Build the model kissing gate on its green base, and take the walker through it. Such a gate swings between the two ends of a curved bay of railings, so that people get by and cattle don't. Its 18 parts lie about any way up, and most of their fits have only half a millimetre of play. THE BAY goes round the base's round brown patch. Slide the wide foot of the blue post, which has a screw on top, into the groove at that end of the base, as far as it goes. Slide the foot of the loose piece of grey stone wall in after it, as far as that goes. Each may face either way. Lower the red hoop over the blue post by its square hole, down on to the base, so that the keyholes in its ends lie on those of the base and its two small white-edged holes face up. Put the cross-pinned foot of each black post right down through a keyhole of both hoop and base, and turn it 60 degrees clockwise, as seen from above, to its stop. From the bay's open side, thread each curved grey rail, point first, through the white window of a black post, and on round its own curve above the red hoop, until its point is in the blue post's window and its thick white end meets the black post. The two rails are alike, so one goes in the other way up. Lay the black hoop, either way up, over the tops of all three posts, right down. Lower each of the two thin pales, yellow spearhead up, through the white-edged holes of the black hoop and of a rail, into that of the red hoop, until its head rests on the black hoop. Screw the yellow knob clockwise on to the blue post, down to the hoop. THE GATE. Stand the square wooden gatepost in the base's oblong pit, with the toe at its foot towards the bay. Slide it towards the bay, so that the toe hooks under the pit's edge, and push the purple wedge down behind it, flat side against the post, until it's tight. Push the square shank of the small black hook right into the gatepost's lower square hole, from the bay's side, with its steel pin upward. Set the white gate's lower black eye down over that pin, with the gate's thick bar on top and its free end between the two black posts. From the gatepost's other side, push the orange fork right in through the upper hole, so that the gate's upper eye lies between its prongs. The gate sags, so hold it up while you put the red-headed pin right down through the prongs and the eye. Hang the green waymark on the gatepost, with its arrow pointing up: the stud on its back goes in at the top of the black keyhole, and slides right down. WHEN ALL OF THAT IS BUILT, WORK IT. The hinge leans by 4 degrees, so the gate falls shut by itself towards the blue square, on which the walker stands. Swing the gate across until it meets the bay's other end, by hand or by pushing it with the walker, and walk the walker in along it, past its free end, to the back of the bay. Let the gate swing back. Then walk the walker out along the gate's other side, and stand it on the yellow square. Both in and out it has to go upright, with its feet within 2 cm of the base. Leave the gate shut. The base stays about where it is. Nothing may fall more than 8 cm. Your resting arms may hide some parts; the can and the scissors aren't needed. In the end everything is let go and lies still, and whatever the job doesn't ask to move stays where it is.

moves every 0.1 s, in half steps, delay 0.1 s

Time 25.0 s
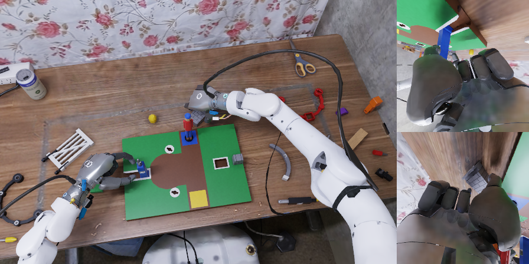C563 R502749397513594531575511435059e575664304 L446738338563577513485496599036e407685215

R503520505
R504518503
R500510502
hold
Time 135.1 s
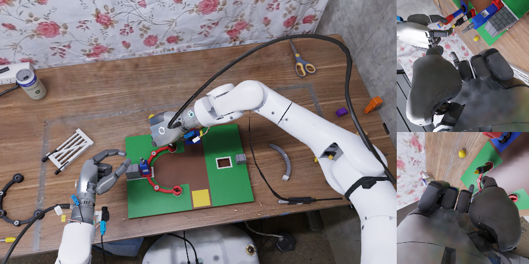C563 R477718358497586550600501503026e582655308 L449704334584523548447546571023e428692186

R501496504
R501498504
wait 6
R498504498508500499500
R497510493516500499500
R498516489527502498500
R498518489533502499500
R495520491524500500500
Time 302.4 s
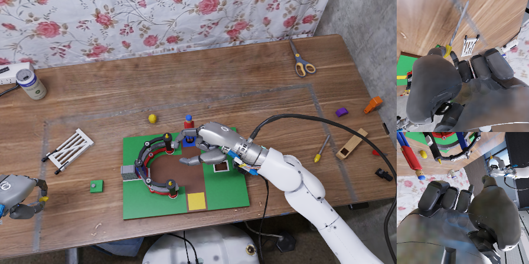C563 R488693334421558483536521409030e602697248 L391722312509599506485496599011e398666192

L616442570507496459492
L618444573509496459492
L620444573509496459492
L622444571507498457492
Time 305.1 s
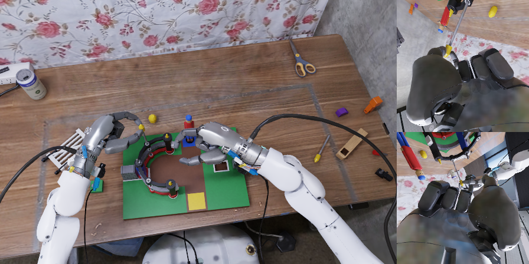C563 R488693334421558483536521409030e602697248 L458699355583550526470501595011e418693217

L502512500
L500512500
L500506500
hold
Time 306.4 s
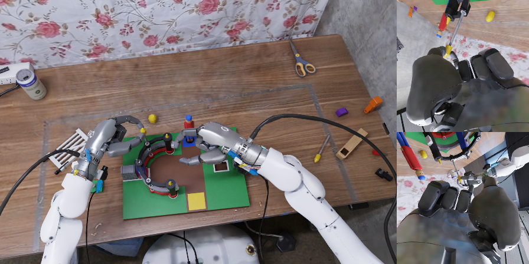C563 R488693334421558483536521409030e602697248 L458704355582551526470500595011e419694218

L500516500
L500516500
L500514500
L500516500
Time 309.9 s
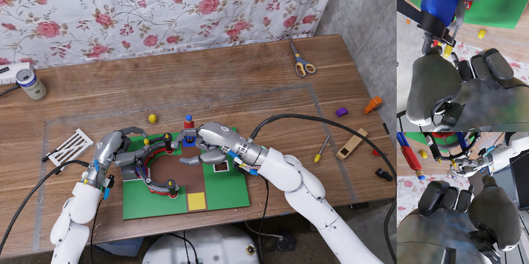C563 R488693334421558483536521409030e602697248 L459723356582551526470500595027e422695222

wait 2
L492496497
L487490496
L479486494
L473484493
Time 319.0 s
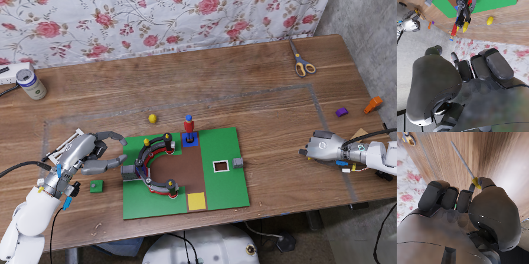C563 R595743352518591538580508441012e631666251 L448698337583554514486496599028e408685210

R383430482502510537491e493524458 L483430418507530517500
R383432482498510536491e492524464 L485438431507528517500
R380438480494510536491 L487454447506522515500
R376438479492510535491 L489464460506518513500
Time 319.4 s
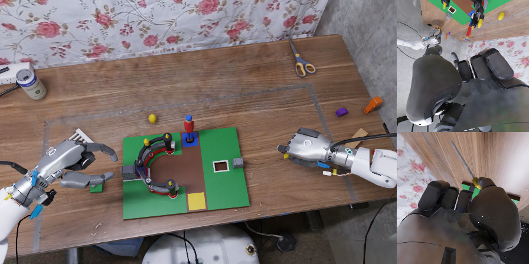C563 R568729347494593535569529433012e629673241 L445682319577564497511491599028e399673205

R376440479488510535491 L492478472503512509500
R374442477484508536491 L492486485501506504500
R372444476480504535491 L495496493
R370442478478502533491
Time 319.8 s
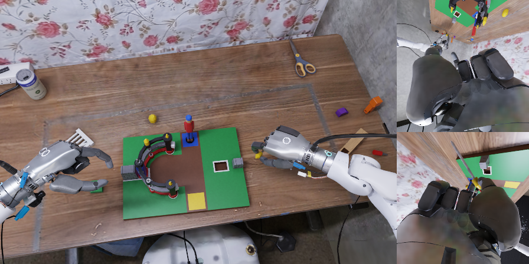C563 R543718342473593525555537425012e623681238 L444677313573568492520489597028e396669205

R370440478477502531491
R368440478474500532491
R368440478470494532491
R368442478469492529491
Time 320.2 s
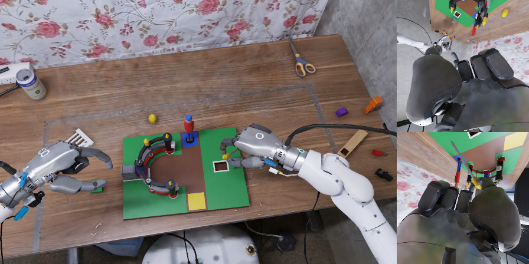C563 R517708337452588507546532417012e615689241 L444677313573568492520490597028e396669205

R368442480467490527491
R366444475463486528491
R370448478463482526491e431520572
R373456481462478522491e426512577
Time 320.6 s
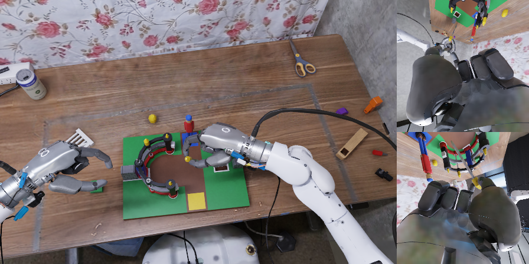C563 R490697331436574480548518414012e602695251 L444677313573568493520490597028e396669205

R389466485464478518491
R401472487469478517491
R424490493476482512491
R442502496480484509491
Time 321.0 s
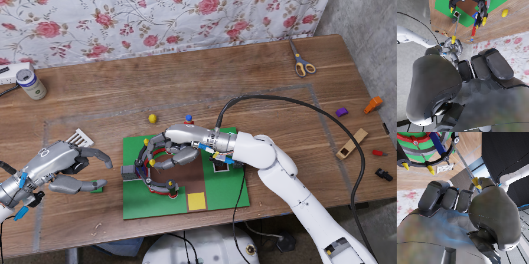C563 R468692327433557453560504420012e587697264 L444677313573568493520490597028e396669205

R467512501487490504491
R485516506
R497508508
R501498506
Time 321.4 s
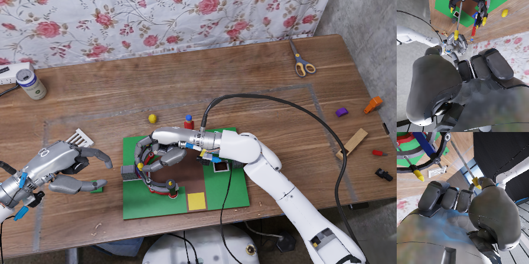C563 R462695326435552444565500424012e581697268 L444677313573568493520490597028e396669205

R503494507
R503494507
R503494507
R503494509
R501496506
R501496506
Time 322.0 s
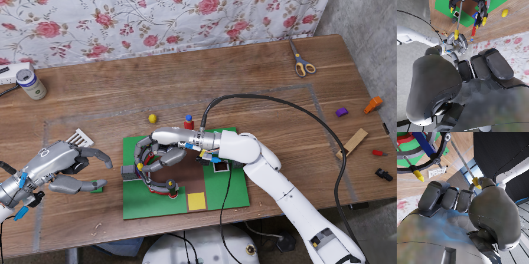C563 R462695326435552444565500424012e581697268 L444677313573568493520490597028e396669205

R501498504
hold
hold
hold
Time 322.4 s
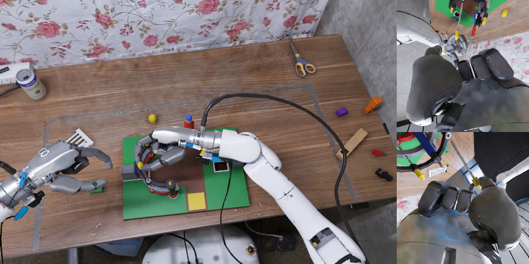C563 R462694327434552445564500424012e581697268 L444677313573568493520490597028e396669205

R502502500
R502506498
R502510498502500502491
R503514496
R503518496
R501518496
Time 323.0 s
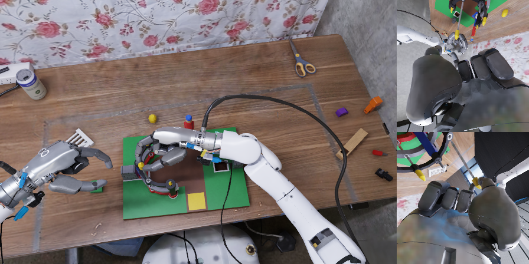C563 R462696327434551445564502423012e581697268 L444677313573568493520490597028e396669205

R500518498
R499518496
R499516496
R499520496
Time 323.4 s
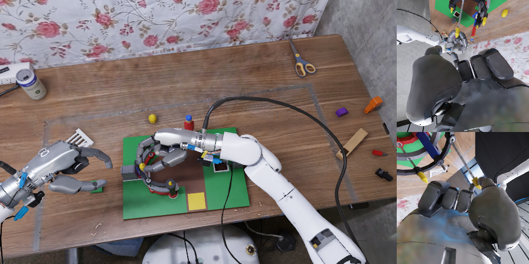C563 R463697327433551446564502423012e581697268 L444677313573568493520490597028e396669205

R499522496
R499522496
R499510496
R498506498
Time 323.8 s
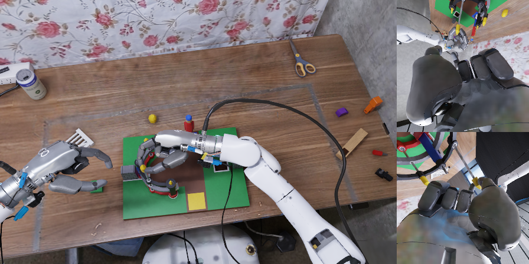C563 R463700327434551446564502423012e581697267 L444677313573568493520490597028e396669205

R499504496
R497504495
R497502495
R497502495
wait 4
R500504500500500502507
R502506500
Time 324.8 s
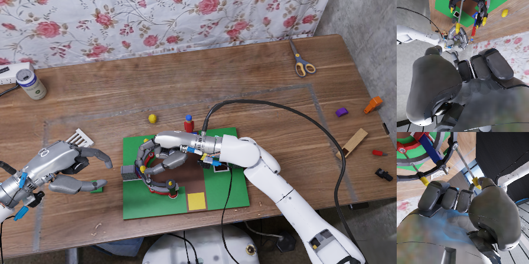C563 R463701326434551445564502423012e581697267 L444677313573568493520490597028e396669205

R502512500500500502500
R502512500
R502514498
R500514500
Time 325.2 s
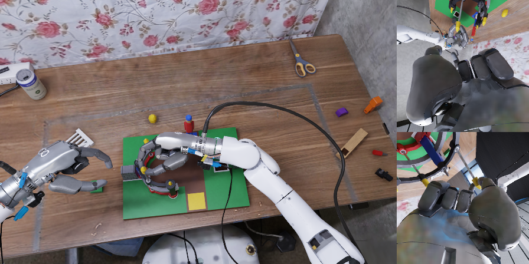C563 R463703326433551445564502423012e580698267 L444677313573568493520490597028e396669205

R500514500
R500514500
R500512500
R500514500
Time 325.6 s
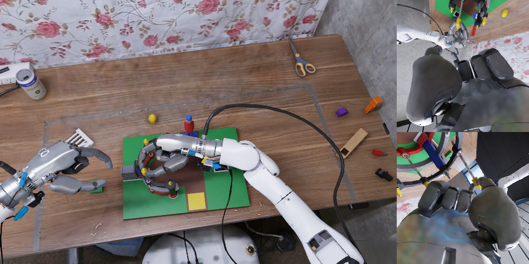C563 R463705326433550445564502423012e580698267 L444677313573568493520490597028e396669205

R500514500
R500514500
R500512500
R500512500
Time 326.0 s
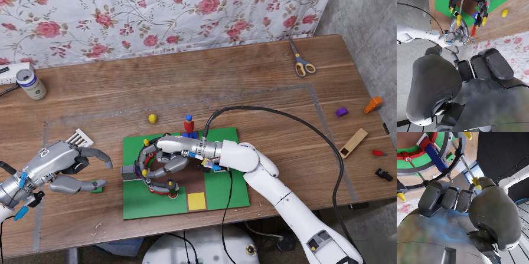C563 R463708326433550445564502423012e580698267 L444677313573568493520490597028e396669205

R500514500
R500514500
R500514500
R500512500
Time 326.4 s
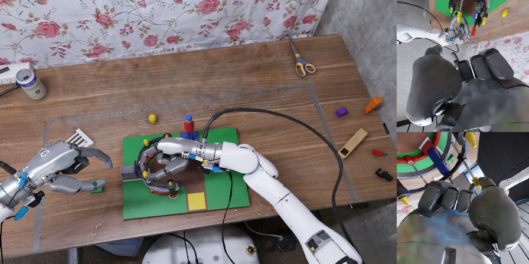C563 R463711326433550445564502423012e579698267 L444677313573568493520490597028e396669205

R500512500
R500510502
R500506502
hold
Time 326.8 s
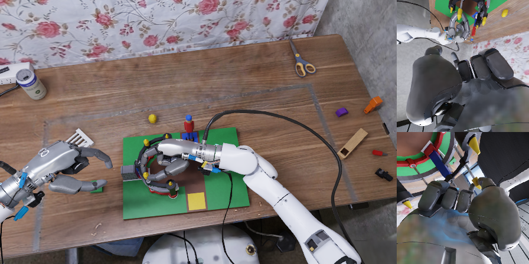C563 R463713326433550445564502423012e579698267 L444677313573568493520490597028e396669205

hold
hold
R500508500
R500516500500500502500
R500526500
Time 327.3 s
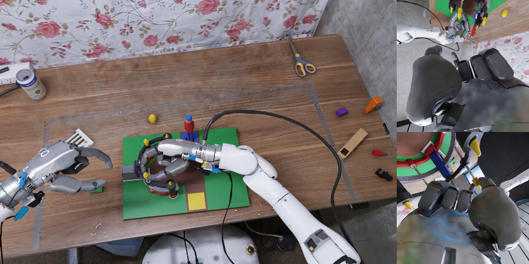C563 R463714326433550445564503423012e578698267 L444677313573568493520490597028e396669205

R500532500
R500532500
R500530500
R500524500
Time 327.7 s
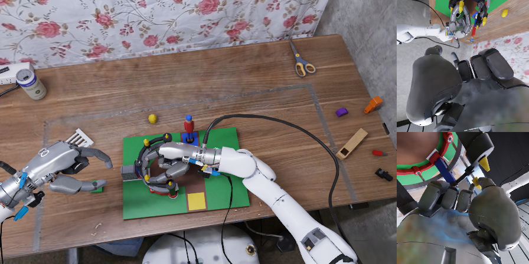C563 R463720326433550445564503423012e576698268 L444677313573568493520490597028e396669205

R500520500
R500510500
R500504500
hold
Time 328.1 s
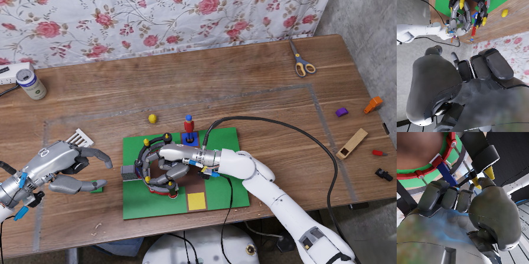C563 R463722326432550445564503423012e575697269 L444677313573568493520490597028e396669205

hold
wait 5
R500502500500500500520
R500502500500500500520
R500500500500500500510
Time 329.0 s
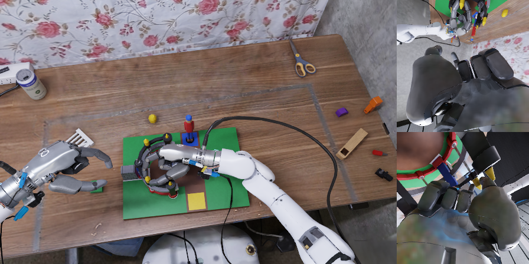C563 R463723326433550445564503423021e575697269 L444677313573568493520490597028e396669205

R500496500
R500496500
hold
hold
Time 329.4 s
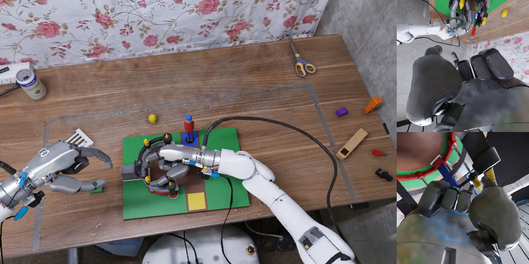C563 R463723326433550445564503423027e575697269 L444677313573568493520490597028e396669205

R505494505
R512492510
R518488515
R521486520
R524480524
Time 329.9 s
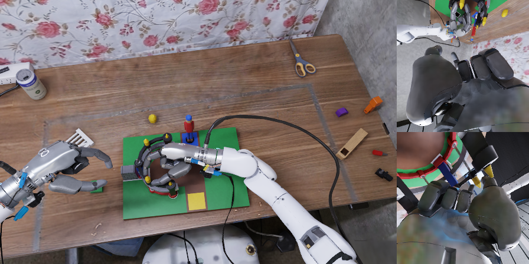C563 R464722327433549445565502424027e576697269 L444677313573568493520490597028e396669205

R530480527
R524482524
R515488517
R507494509
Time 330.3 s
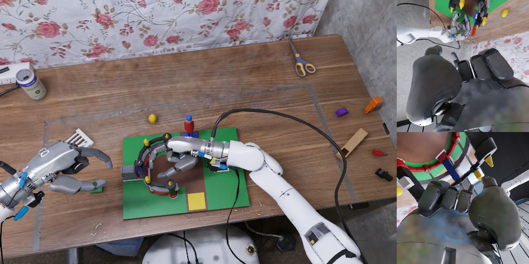C563 R469718331433549445565503424027e578696271 L444677313573568493520490597028e396669205

R503498507
R503498505
R503500505
R503500505
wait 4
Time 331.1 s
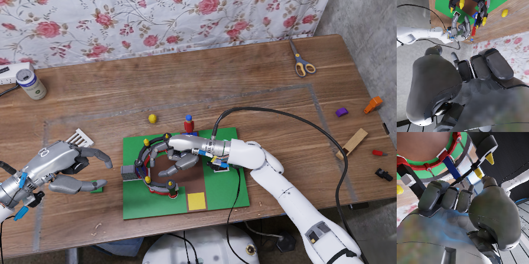C563 R470717332433550445564503423027e578696272 L444677313573568493520490597028e396669205

hold
L502490511500498502500
L505480519497496504500
L515484555494490511500
L524496589491484519500
L532516609490486525507
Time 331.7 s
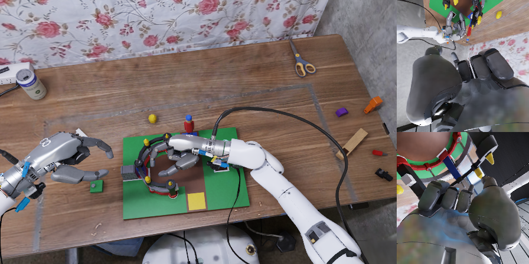C563 R470717332433550445564503423027e578696272 L444676319571570494515493599028e395667207

L537532616489492529507
L539546618490500533506
L539552616494504536500
L538560614498508538505
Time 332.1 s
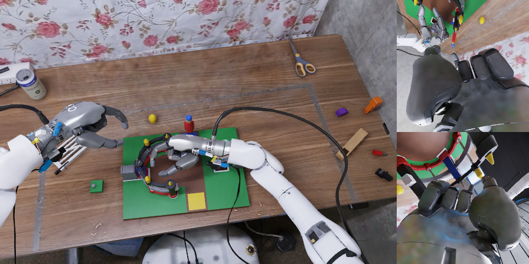C563 R470717332433550445564503423027e578696272 L450684345551586493508504600035e394664229

L536566612499512542505
L533574605505514545500
L530580600508516546500
L527592590508516546500
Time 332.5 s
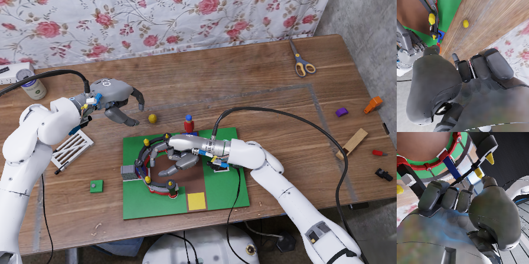C563 R470717332433550445564503423027e578696272 L456700367520598492514505599039e403665254

L524600585510516548500
L520604574512516547500
L517606566513516543500
L512600549512514537500
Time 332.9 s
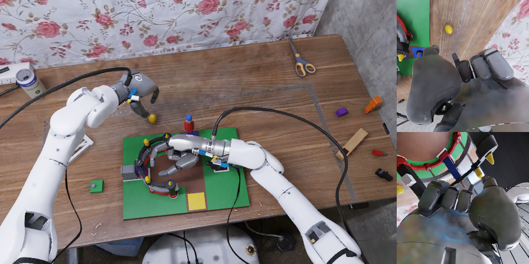C563 R470717332433550445564503423027e578696272 L460720385485599502524502597039e415663271

L508592538511512532500
L502576527508506524500
L501564518504504515500
L496544512503502509500
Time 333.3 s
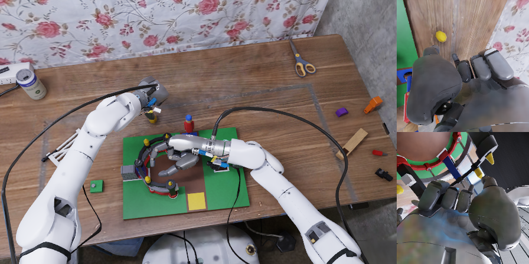C563 R470717332433550445564503423027e578696272 L461737393466594511531500595039e425663278

L493526507
L495510503
hold
hold
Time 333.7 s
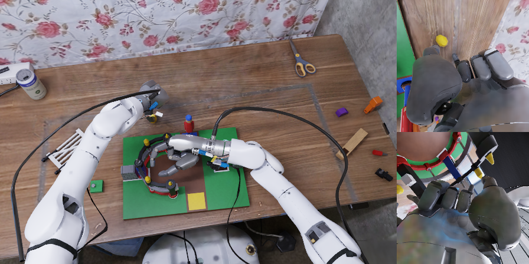C563 R470717332433550445564503423027e578696272 L460742393464593512531500595039e428664279

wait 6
L499502504499494496500
L497504506497488491500
L493510503496480485500
L490514500495474481500
